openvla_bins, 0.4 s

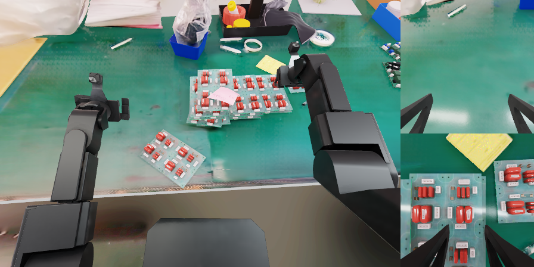R 313 -193 678, -4 2 100, 100 -6 4, 46. L -301 -106 595, -12 -45 89, 99 5 16, 99. Base. Camera 557, 0 -50 -86

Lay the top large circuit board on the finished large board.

126 128 138 129 128 127 117 128 128 128 128 128 128 253 128 128 128
